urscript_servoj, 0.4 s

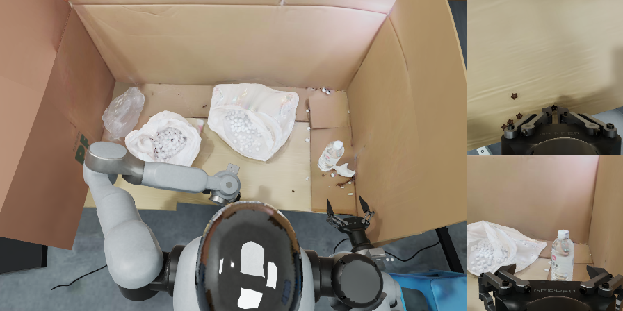R joints -149 68 60 135 33 15 -12, 256 -322 244, 95 15 -28, 15 -99 0, 102. L joints 4 -55 79 -113 -133 13 -68, 298 53 14, 13 -4 -99, -30 -95 0, 9. Camera -22 17 1274, 37 2 -93, 4 -100 0
servoj([-2.6057, 1.1883, 1.0415, 2.3540, 0.5718, 0.2578, -0.2175]) # right
rq_move(0) # right
servoj([0.0647, -0.9662, 1.3773, -1.9698, -2.3192, 0.2319, -1.1832]) # left
rq_move(232) # left

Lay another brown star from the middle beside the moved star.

servoj([-0.0040, -1.0901, 1.3370, -1.9654, -2.3294, 0.3236, -1.1944]) # left
rq_move(250) # left
